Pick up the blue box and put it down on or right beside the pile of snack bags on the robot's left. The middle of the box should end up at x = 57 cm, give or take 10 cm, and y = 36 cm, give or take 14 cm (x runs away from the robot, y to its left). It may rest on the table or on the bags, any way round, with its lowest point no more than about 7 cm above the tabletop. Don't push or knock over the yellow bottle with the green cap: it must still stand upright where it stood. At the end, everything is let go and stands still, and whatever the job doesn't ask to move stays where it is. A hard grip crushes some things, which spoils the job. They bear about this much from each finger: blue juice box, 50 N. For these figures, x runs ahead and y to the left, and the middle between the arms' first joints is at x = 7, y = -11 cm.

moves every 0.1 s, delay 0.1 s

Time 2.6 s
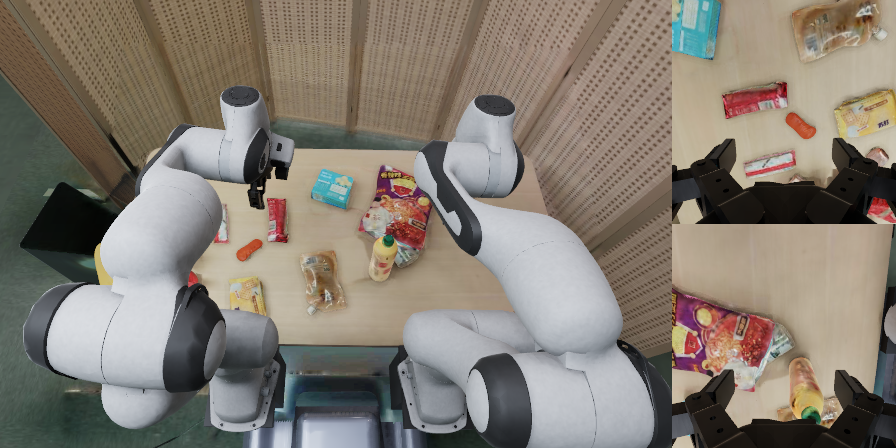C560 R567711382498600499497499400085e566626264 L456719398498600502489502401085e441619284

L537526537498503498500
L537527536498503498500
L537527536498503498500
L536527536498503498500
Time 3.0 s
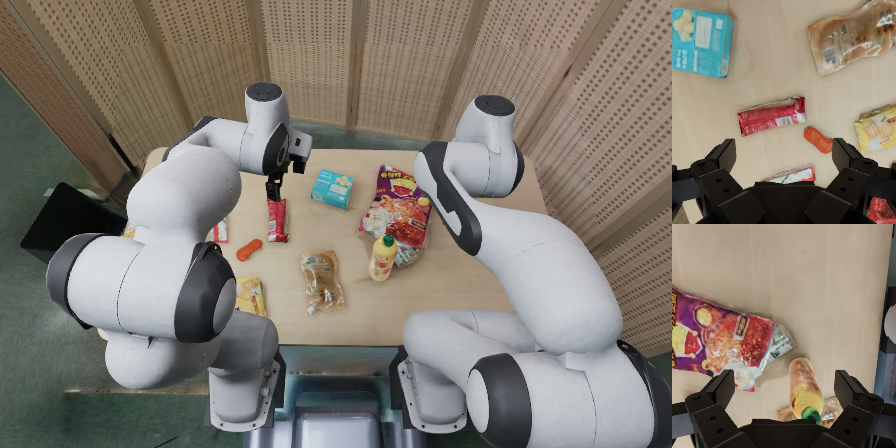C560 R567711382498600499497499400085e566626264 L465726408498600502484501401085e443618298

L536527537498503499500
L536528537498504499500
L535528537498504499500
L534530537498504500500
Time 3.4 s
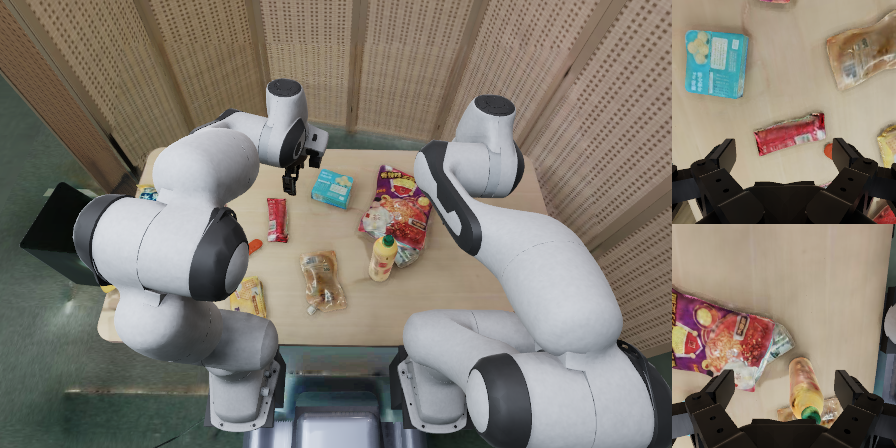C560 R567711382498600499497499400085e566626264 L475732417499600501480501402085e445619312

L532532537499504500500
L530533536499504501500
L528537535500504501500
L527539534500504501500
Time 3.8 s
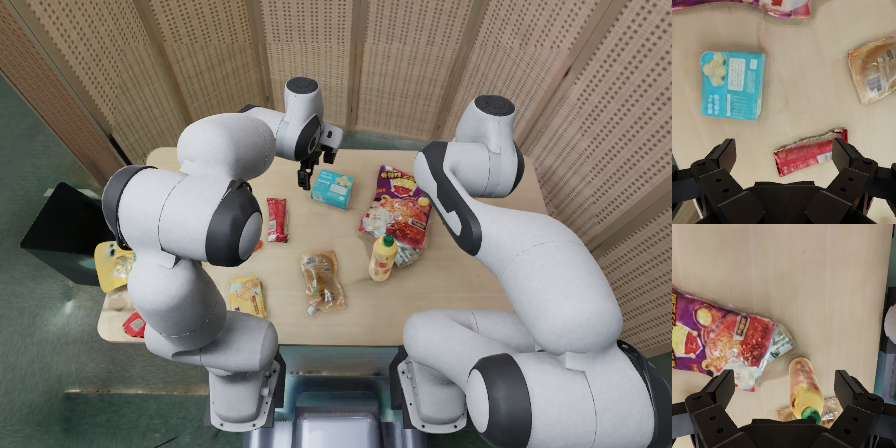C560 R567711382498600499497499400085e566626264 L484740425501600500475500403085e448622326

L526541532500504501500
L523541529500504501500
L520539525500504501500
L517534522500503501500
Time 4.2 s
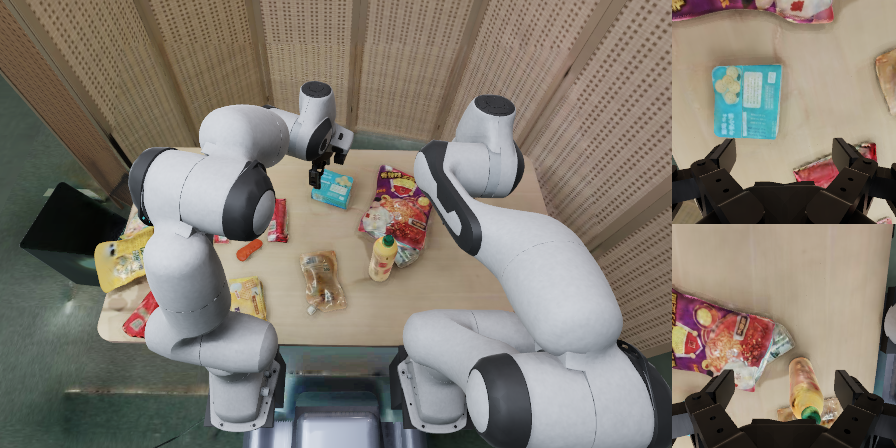C560 R567711382498600499497499400085e566626264 L491750433501600500471500404085e451627338

L512526517
L510522514500502502500
L508519512
L507517511
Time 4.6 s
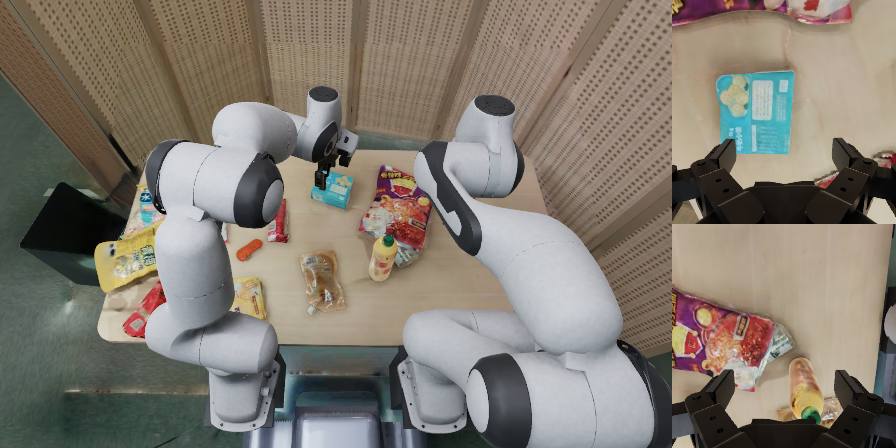C560 R567711382498600499497499400085e566626264 L495757436501600499468499405085e453631345

L506516510501501501500
L505516509
L503514508
L503514507
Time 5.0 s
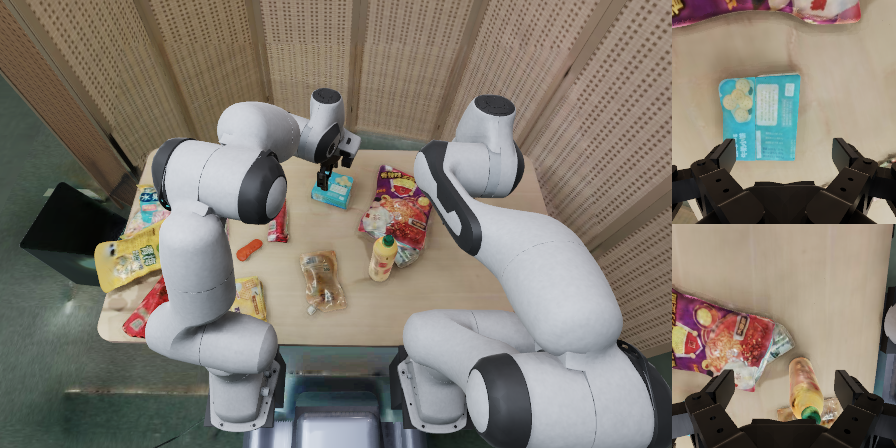C560 R567711382498600499497499400085e566626264 L496760438501600499467500405085e454633347

L504514507501502501500
L504514508
L503512507
L503510506
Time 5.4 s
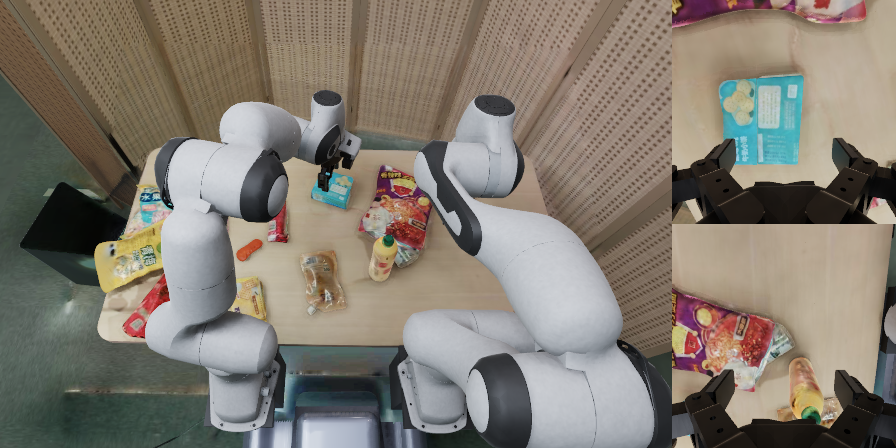C560 R567711382498600499497499400085e566626264 L497762438501600499467500406085e455634349

L502508506
L501507505
L501506505
L501507504
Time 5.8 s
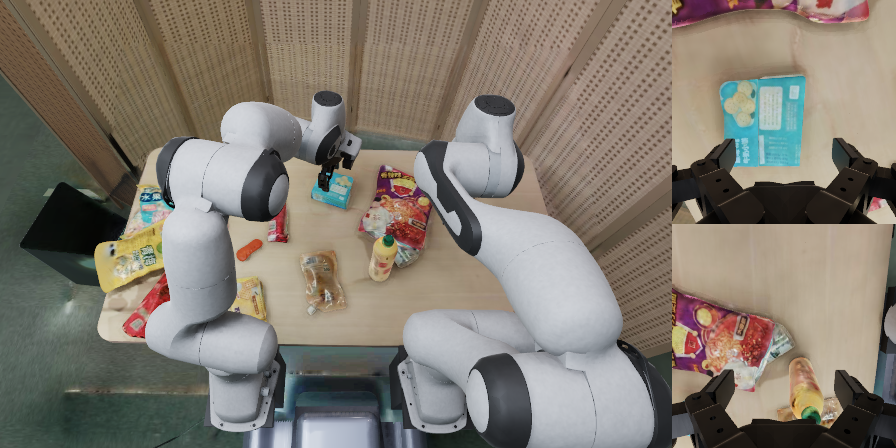C560 R567711382498600499497499400085e566626264 L497762439501600499467500406085e455635349

L501506504
L501505503
L501503502
hold
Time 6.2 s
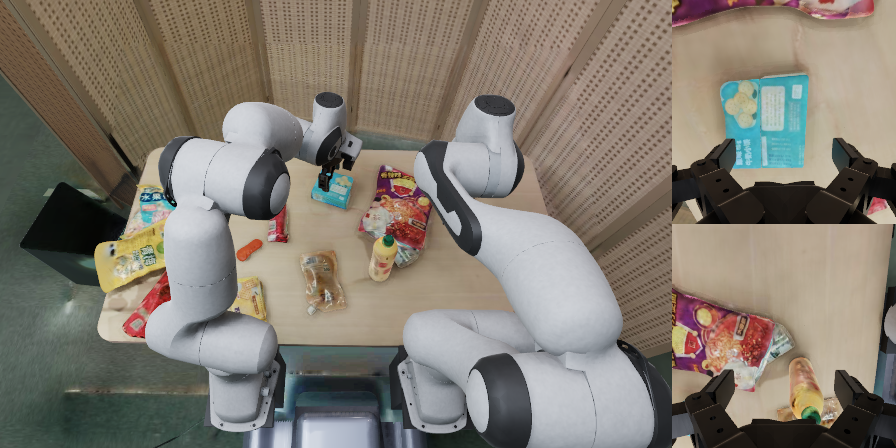C560 R567711382498600499497499400085e566626264 L497764440500600500465500406085e455636351

hold
L500498499
L499498499
L499498499
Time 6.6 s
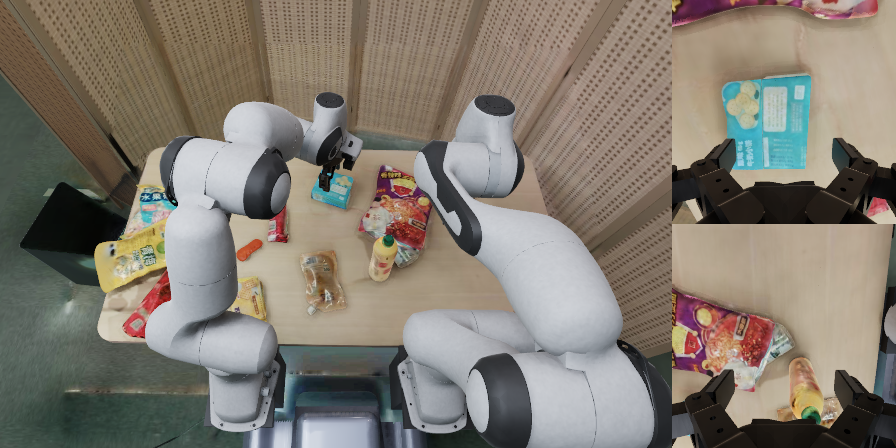C560 R567711382498600499497499400085e566626264 L498764440500600500466500406085e455636351

L499498499
L499498499
L499499499
L499499499
L499499499
L499507500
L500515501
L501526502
L502537503
L503544503
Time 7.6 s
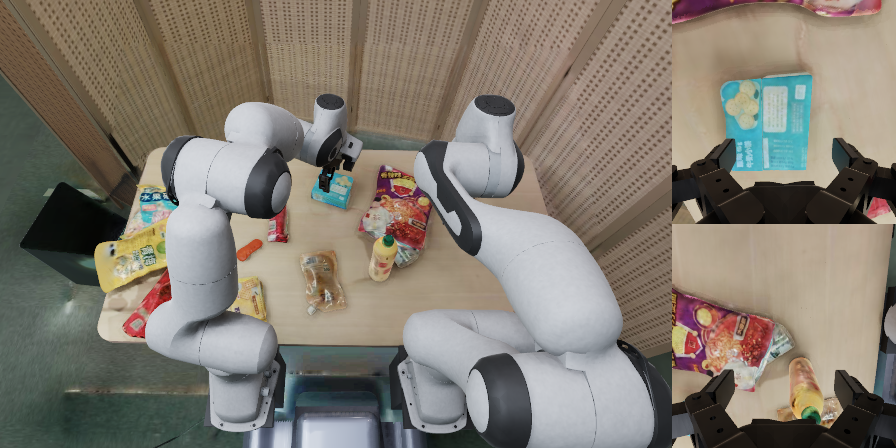C560 R567711382498600499497499400085e566626264 L497767440500600500466500406085e456638352

L503547503
L502541504
L502535505
L502527506
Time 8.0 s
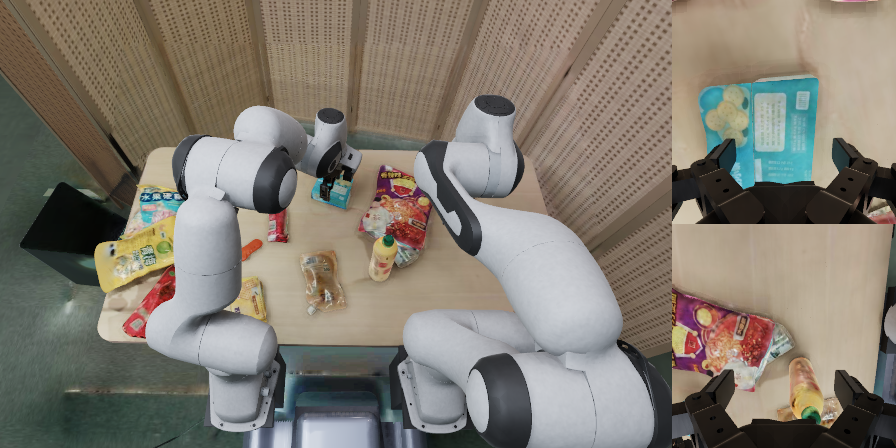C560 R567711382498600499497499400085e566626264 L498778440500600500466500406085e457642357

L502521506
L502516505
L502513505
L501510505500500500493
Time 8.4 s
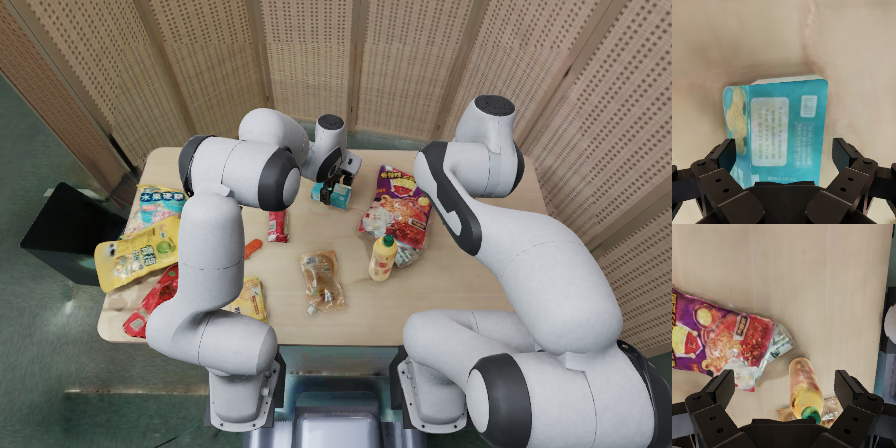C560 R567711382498600499497499400085e566626264 L498784440500600500466500406085e458646360

L501509504500500500493
L501507503500500500487
L500507501499500501493
L499505500499500501486
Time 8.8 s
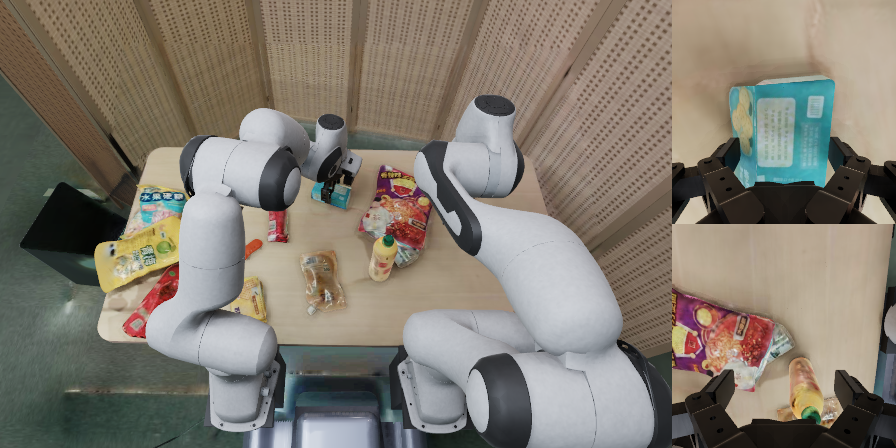C560 R567711382498600499497499400085e566626264 L498784441501600500466501406078e458646361

L499504498499500501492
L499503497499500501483
L497505493497500501490
L496504492497499501460
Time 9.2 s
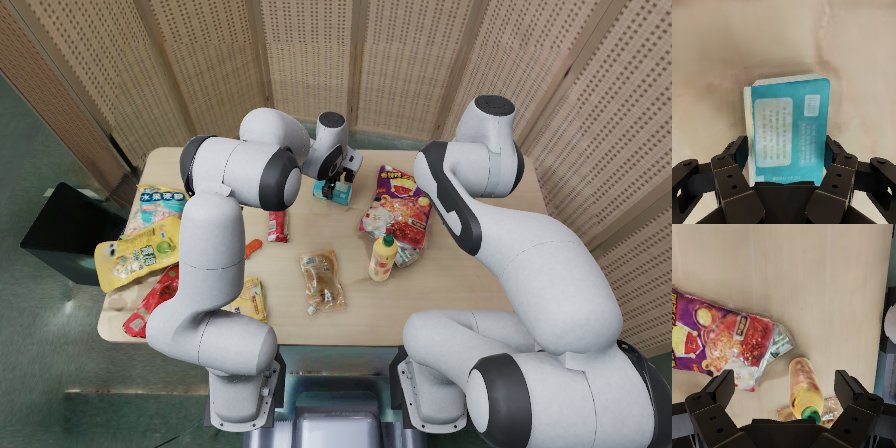C560 R567711382498600499497499400085e566626264 L499782443501600502465503406059e458646360

L496504490497500501460
L496496491497500501460
L496489491497500501460
L493469490497500501460
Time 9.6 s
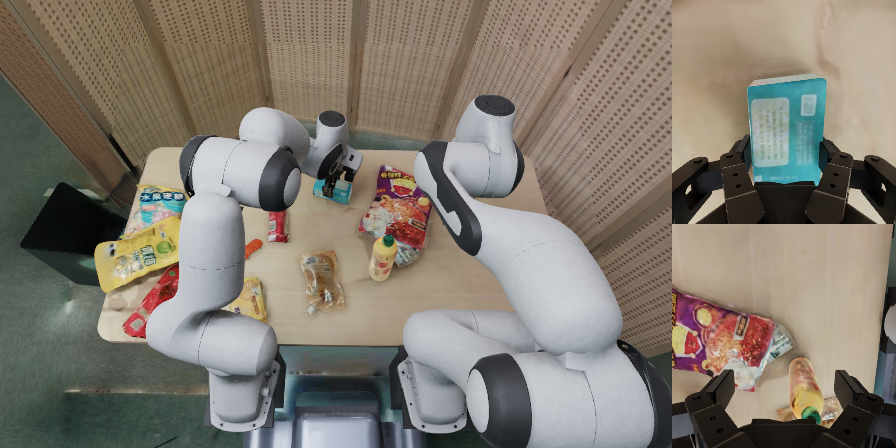C560 R567711382498600499497499400085e566626264 L499781443501600502465502406053e458645360

L492451492498500501460
L481439490
L471435488
L473454485
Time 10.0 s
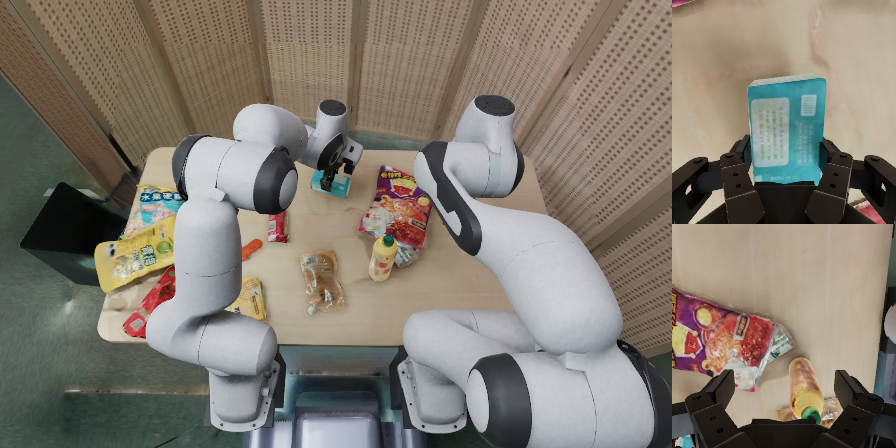C560 R567711382498600499497499400085e566626264 L497770444498600502466501406053e457641355

L481474483498500497490
L492492483497501496490
L500502484496501496490
L503504486497501496490
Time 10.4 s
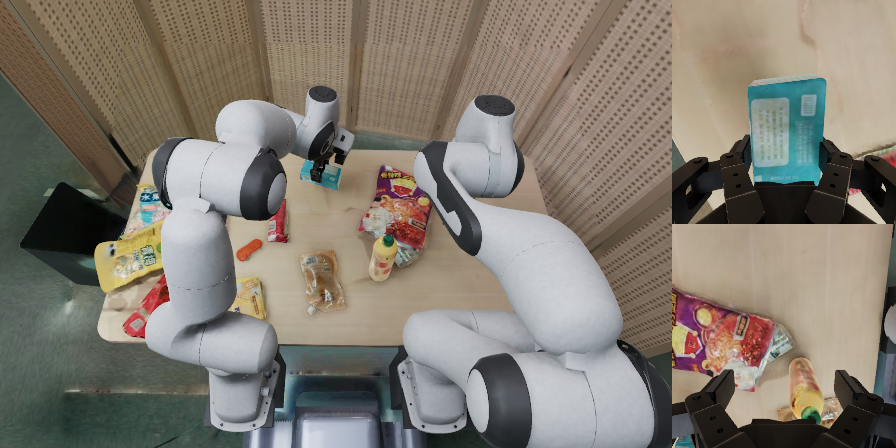C560 R567711382498600499497499400085e566626264 L490760443497600503467501406053e454634349

L503503489497501496490
L501501492498501497490
L499499496
L499497499
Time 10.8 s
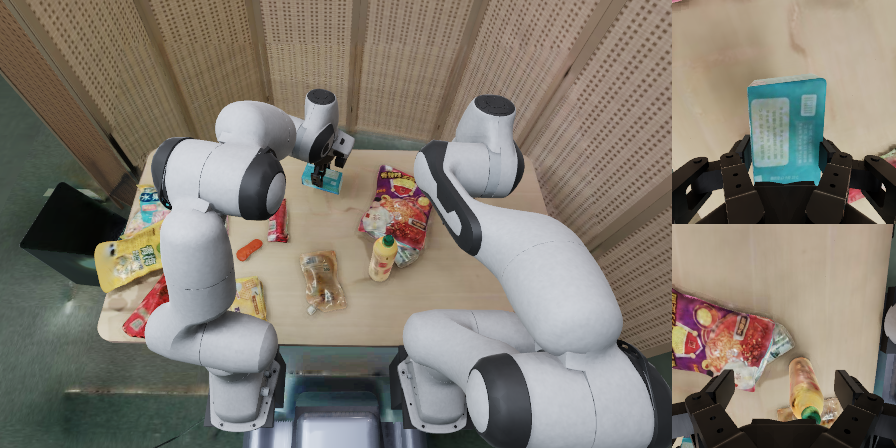C560 R567711382498600499497499400085e566626264 L491762440499600500466499406053e453634349

L500496500
L501497500
L501498499
hold
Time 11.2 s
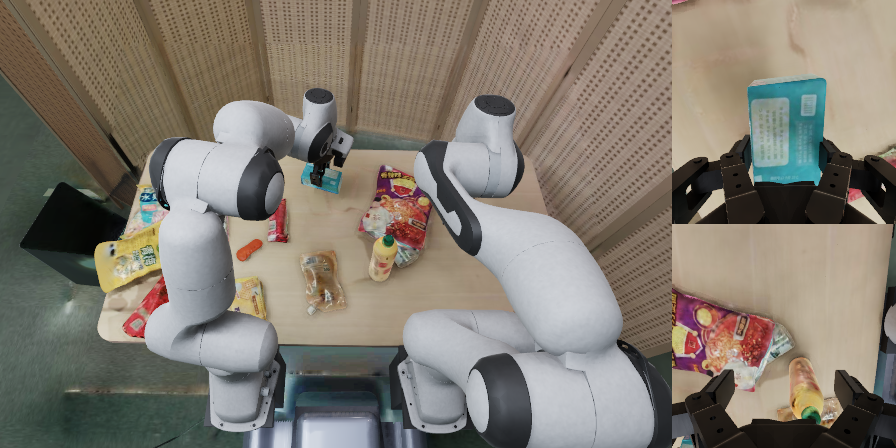C560 R567711382498600499497499400085e566626264 L491761440500600500466500406053e453634349

hold
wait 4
L485501501500498500490
L470501501500496500490
L470501501500496500490
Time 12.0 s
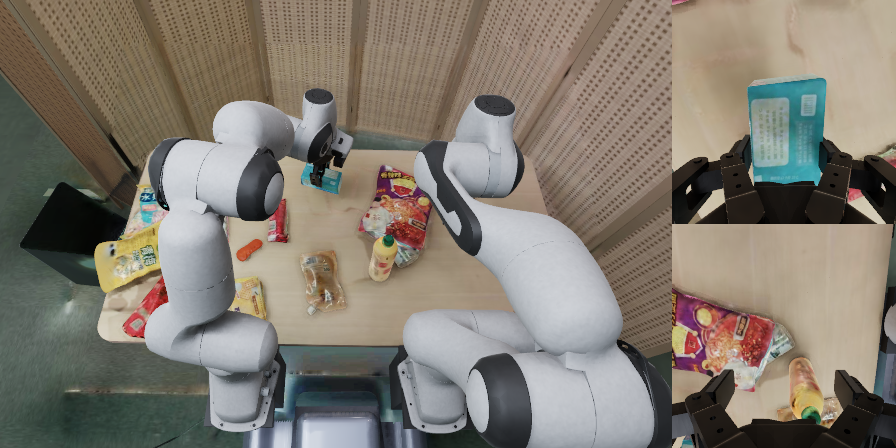C560 R567711382498600499497499400085e566626264 L490761440500600500467500406053e452634348

L462500500500496500490
L459499499500496500490
L454499498500495500490
L464498498500496500490
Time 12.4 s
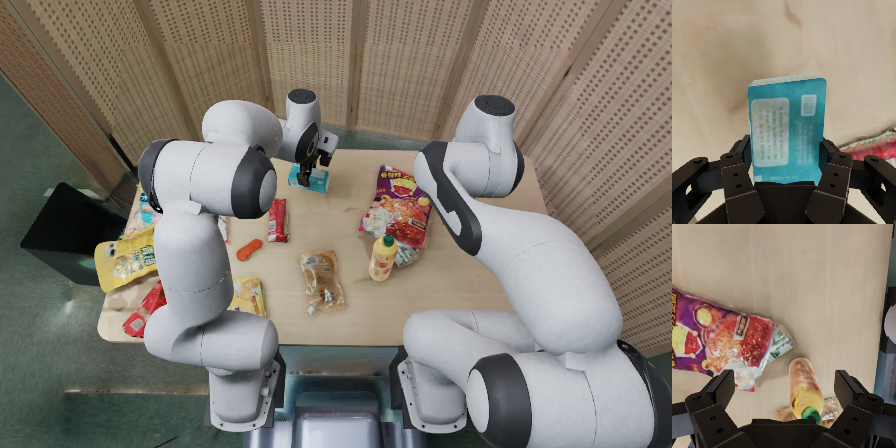C560 R567711382498600499497499400085e566626264 L479762440500600499471500404053e449633348

L463498498500496500490
L462498498501496500490
L457499499501496500490
L466499499500497501490
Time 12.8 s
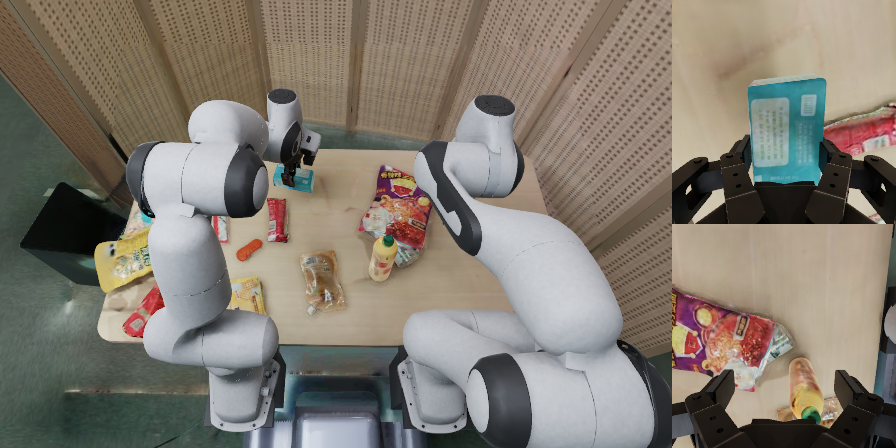C560 R567711382498600499497499400085e566626264 L467762440500600500476500403053e446631346

L463499498500496501490
L462499499500496500490
L457499499500495500490
L466499499500496500490
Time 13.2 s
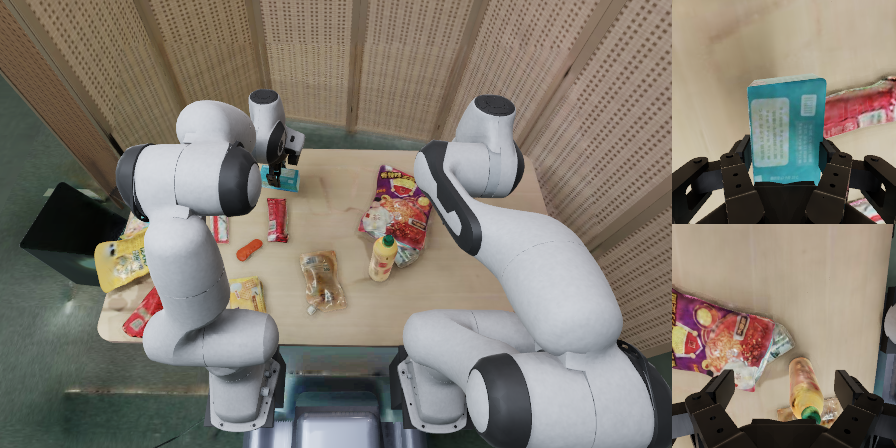C560 R567711382498600499497499400085e566626264 L455762440500600500481500402053e443631345

L463499499500496500490
L462499499500496500490
L457499499500496500490
L466499500500497500490
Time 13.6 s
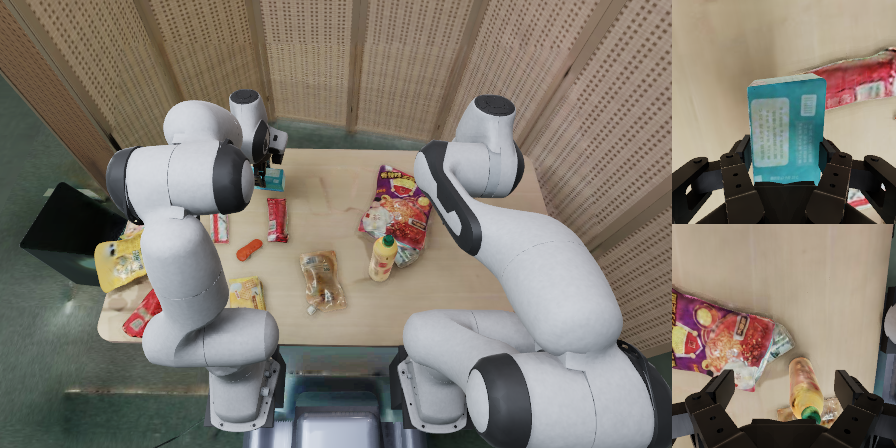C560 R567711382498600499497499400085e566626264 L444762440500600500486500401053e440630345

L464499500500496500490
L463499500500496500490
L458500500500495500490
L466500501500497500490
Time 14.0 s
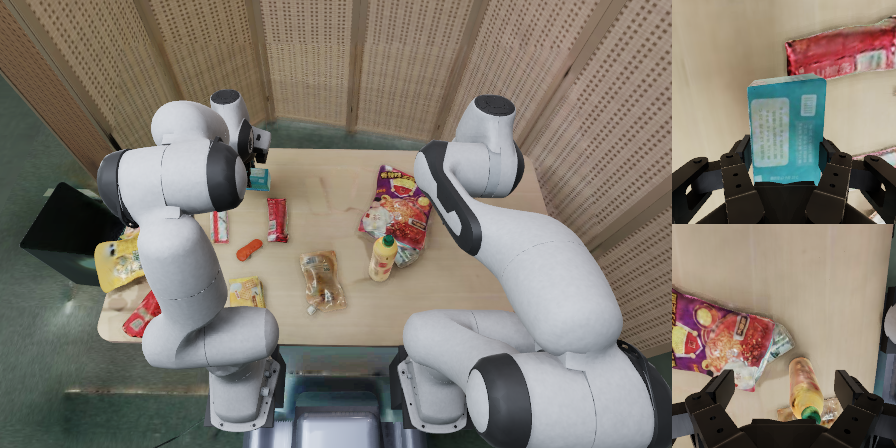C560 R567711382498600499497499400085e566626264 L432762440500600500491500400053e437630345

L464500502500496500490
L462500503500496500490
L457500504500495500490
L465500505500497500490
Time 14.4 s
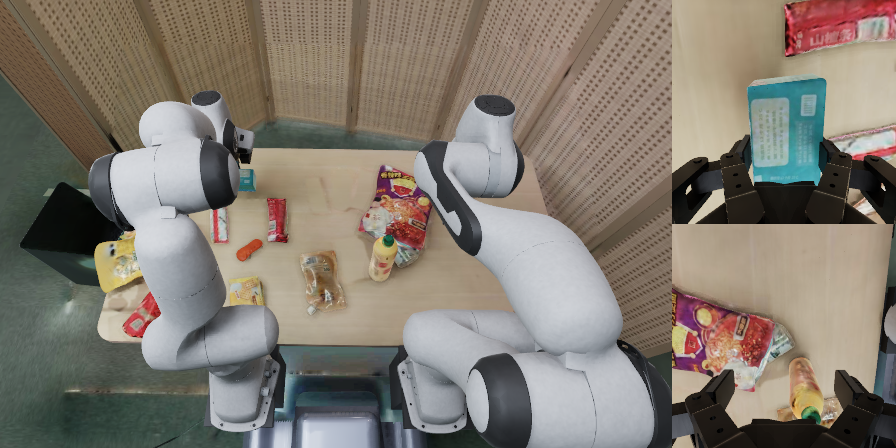C560 R567711382498600499497499400085e566626264 L421762439500600500496500400053e434630345

L464506507500497500490
L463512508
L458518509500498500490
L467517511
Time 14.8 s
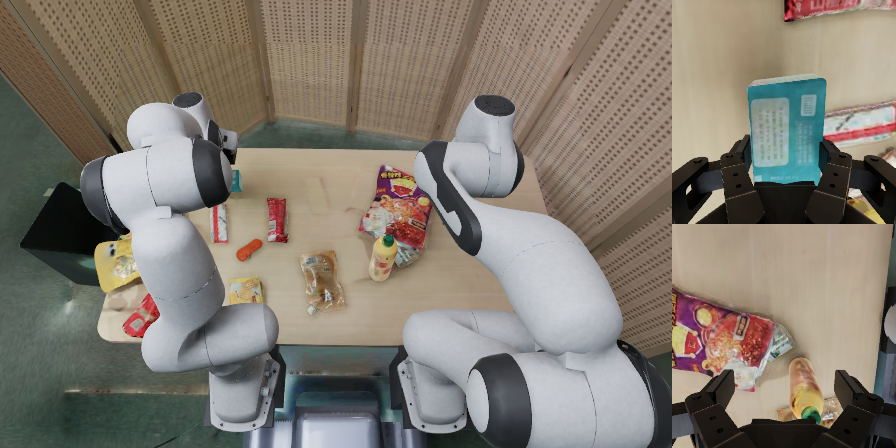C560 R567711382498600499497499400085e566626264 L410762438500600500500500400053e432631345

L473525512
L481530513
L485532513
L487529512
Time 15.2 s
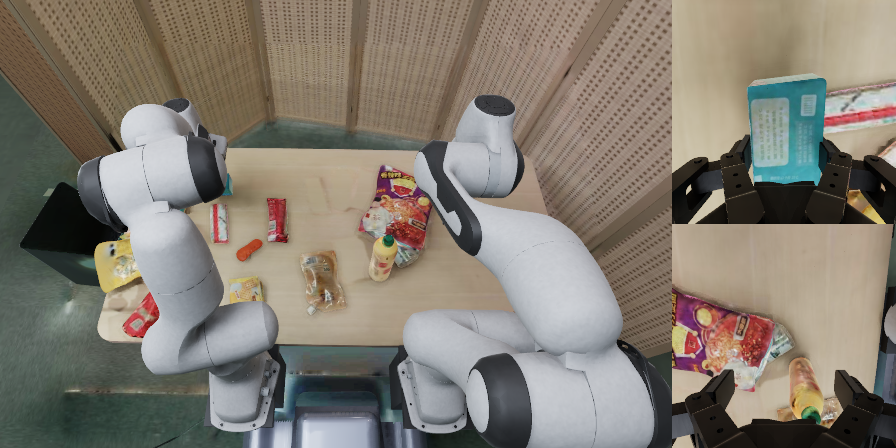C560 R567711382498600499497499400085e566626264 L403767437500600501501501400053e429633348

L489526512
L491522512
L492520512
L493518512
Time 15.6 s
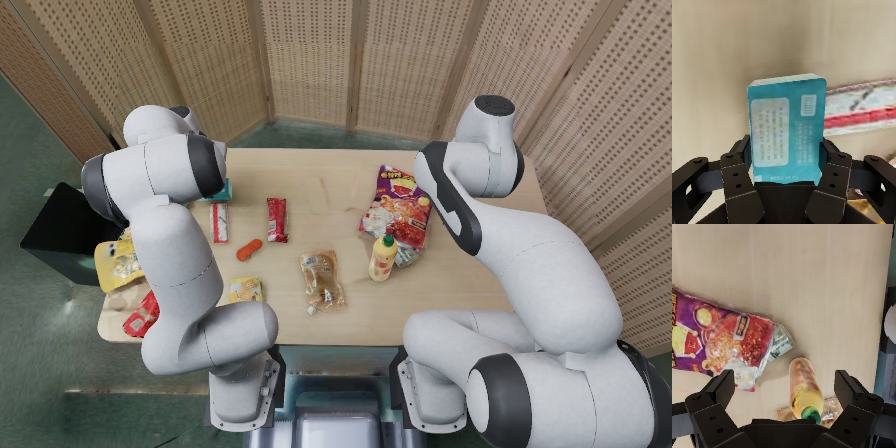C560 R567711382498600499497499400085e566626264 L401774438500600500501500400053e427636351

L494517511
L494516511
L495516511
L495516511
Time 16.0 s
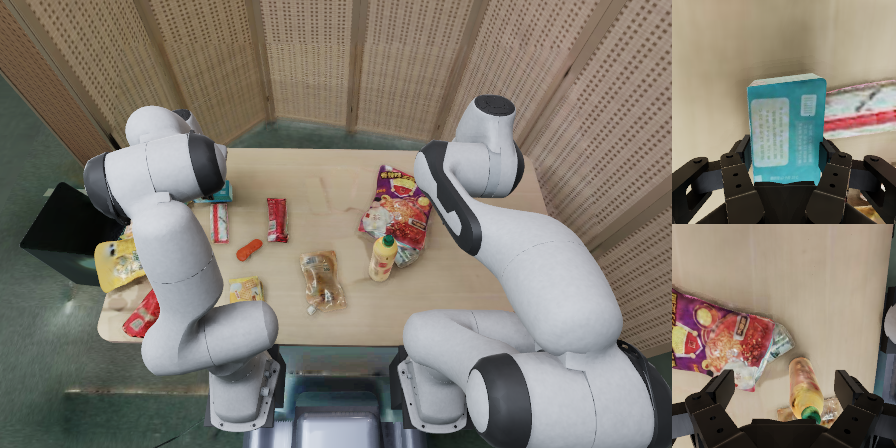C560 R567711382498600499497499400085e566626264 L400777438500600500501500400053e427638353

L495514511
L495511511
L495509511
L495507511
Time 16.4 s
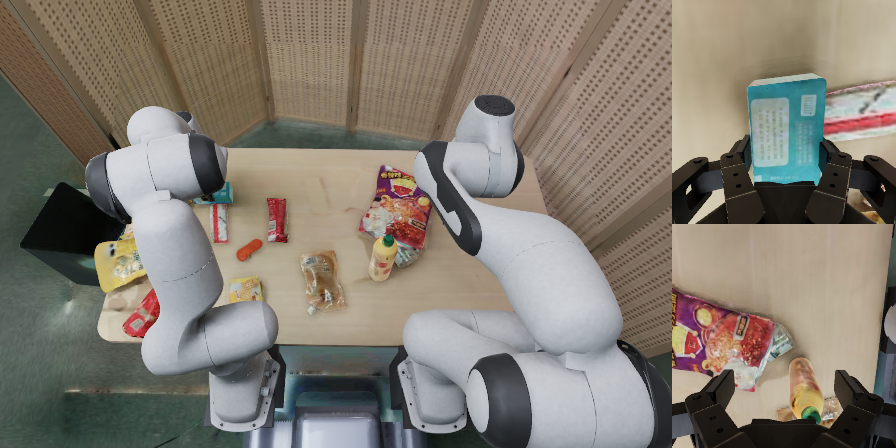C560 R567711382498600499497499400085e566626264 L400779438500600500501500400053e426639355

L496507509
L497506506
L499504502
hold
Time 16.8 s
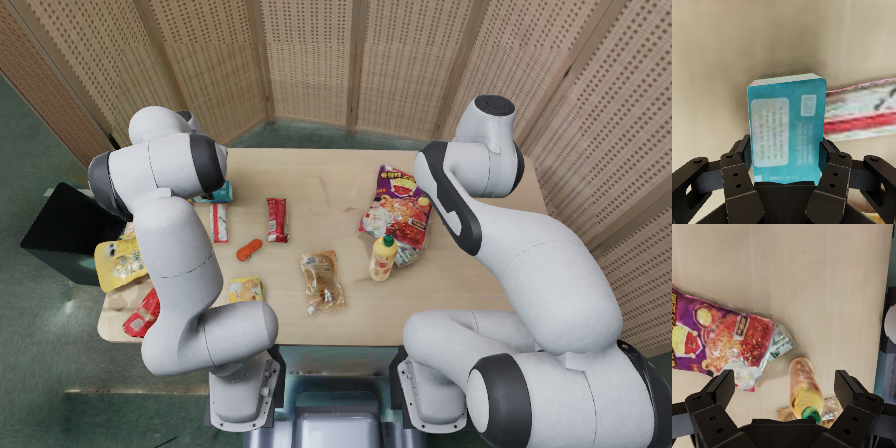C560 R567711382498600499497499400085e566626264 L399781441500600501501501400053e426641357

L500498498
L501498497
L501498497
L501498498
L500498498
L500498498
L500498498
L501498498
